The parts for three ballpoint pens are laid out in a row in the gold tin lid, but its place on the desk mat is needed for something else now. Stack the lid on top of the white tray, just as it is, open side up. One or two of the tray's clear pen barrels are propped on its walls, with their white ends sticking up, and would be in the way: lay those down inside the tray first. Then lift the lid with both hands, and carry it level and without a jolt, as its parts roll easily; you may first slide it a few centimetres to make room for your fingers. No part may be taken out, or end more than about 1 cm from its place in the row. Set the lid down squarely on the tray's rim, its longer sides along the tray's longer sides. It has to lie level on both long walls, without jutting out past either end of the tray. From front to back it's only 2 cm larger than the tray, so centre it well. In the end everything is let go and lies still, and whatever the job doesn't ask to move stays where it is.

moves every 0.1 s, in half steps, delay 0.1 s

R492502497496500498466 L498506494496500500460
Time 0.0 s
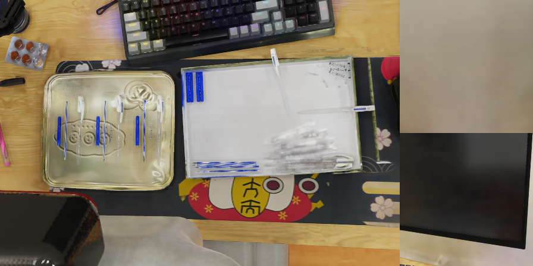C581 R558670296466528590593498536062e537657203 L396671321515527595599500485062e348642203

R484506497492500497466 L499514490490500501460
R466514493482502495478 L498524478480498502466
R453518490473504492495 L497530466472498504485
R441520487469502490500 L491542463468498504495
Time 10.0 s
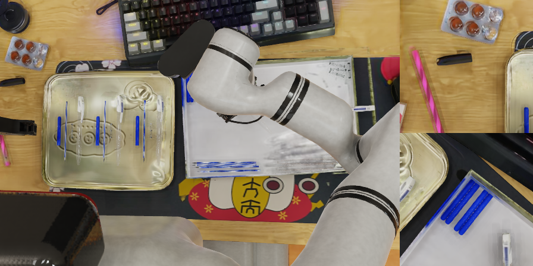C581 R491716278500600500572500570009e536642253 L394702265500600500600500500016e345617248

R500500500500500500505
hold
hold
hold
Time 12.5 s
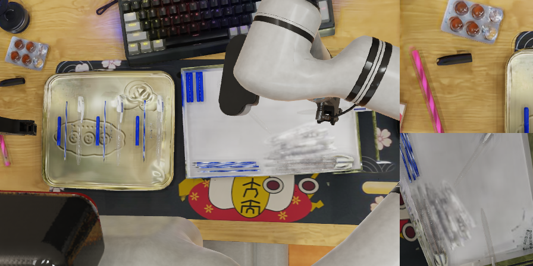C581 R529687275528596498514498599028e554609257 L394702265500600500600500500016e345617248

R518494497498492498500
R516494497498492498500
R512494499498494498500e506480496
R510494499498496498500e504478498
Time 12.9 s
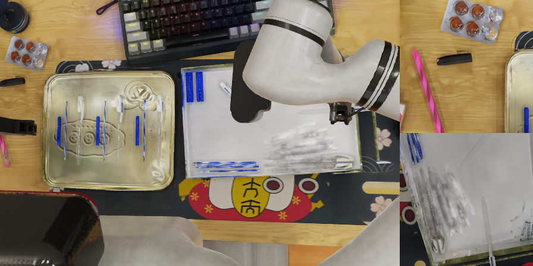C581 R533685275531595498508499600028e555607256 L394702265500600500600500500016e345617248

R512494501500494498500
R512494499500494498500
R508498499
hold
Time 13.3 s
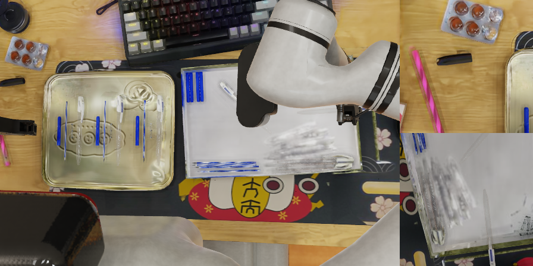C581 R535684275532595499504500600028e556604255 L394702265500600500600500500016e345617248

hold
hold
R498508500
R496518498
R490542497498496500500
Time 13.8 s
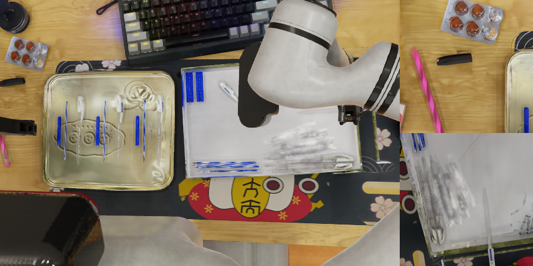C581 R535685275532595499504499600028e556605255 L394702265500600500600500500016e345617248

R486560497
R484570497500494500500
R486566495
R486556495500496502500
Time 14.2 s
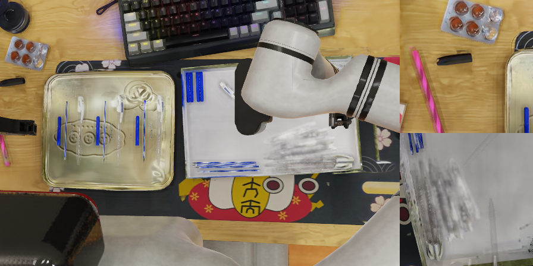C581 R533697275533594501500499600028e554612256 L394702265500600500600500500016e345617248

R490534497
R496528498
R500528500
R500528498
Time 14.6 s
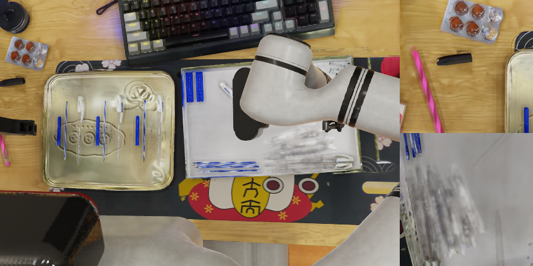C581 R532705274533595501499499600028e553617255 L394702265500600500600500500016e345617248

R500524498
R500518498
R500516498
R502516500
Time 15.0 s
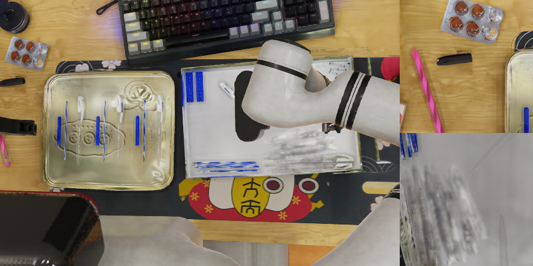C581 R533709274532595501499499600028e553619255 L394702265500600500600500500016e345617248

R502514498
R504514498
R502510498
R500504500498498500493
